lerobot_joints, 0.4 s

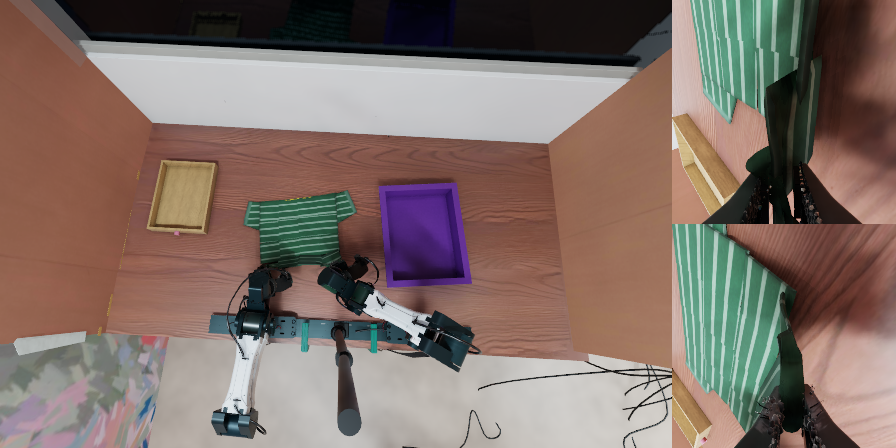R joints 64 87 45 -16 21 117, 214 32 86, 55 28 -79, -68 -40 -62, 11. L joints -5 20 10 -36 -11 77, 190 275 73, 69 16 -71, -69 -17 -71, 12. Camera 73 19 1164, 26 1 -97, 4 -100 0
{"right_j1.pos": 63.6, "right_j2.pos": 86.9, "right_j3.pos": 45.4, "right_j4.pos": -16.3, "right_j5.pos": 21.1, "right_j6.pos": 117.4, "right_grip.pos": 12, "left_j1.pos": -4.6, "left_j2.pos": 20.0, "left_j3.pos": 9.7, "left_j4.pos": -36.3, "left_j5.pos": -10.7, "left_j6.pos": 76.7, "left_grip.pos": 12}

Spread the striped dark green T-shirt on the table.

{"right_j1.pos": 60.4, "right_j2.pos": 87.9, "right_j3.pos": 58.0, "right_j4.pos": -24.0, "right_j5.pos": 24.8, "right_j6.pos": 117.1, "right_grip.pos": 0, "left_j1.pos": 1.0, "left_j2.pos": 31.6, "left_j3.pos": 19.6, "left_j4.pos": -27.4, "left_j5.pos": -8.1, "left_j6.pos": 81.8, "left_grip.pos": 0}
